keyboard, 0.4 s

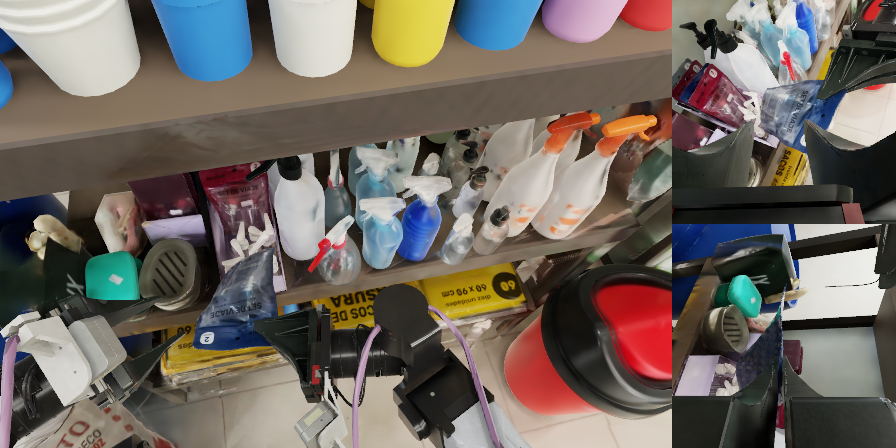R -80 572 166, -99 13 -3, -14 -97 20, 2. L -175 475 150, 73 21 65, 60 28 -75, 43. Camera 816, 2 87 49, 100 -2 0

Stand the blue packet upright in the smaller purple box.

R> d27 r10 s2 k16 e2 l4 x2 L> d35 r6 s13 i8 e14 l3
